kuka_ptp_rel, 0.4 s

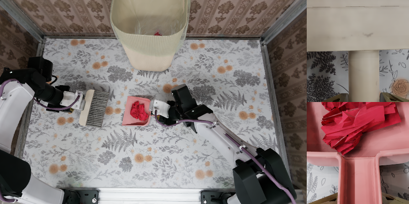R joints 27 113 68 -19 -31 -47, 346 -35 31, 8 62 -78, 99 -14 -1, 25. L joints 7 116 95 -72 11 104, 373 321 85, -6 -18 -98, -99 14 3, 20. Camera 214 -14 750, 25 0 -97, 1 -100 0

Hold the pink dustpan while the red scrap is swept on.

R: GRIP(0.0)
L: PTP_REL {A1 0.05, A2 0.10, A3 -0.16, A4 0.12, A5 0.15, A6 0.32}
L: GRIP(0.0)
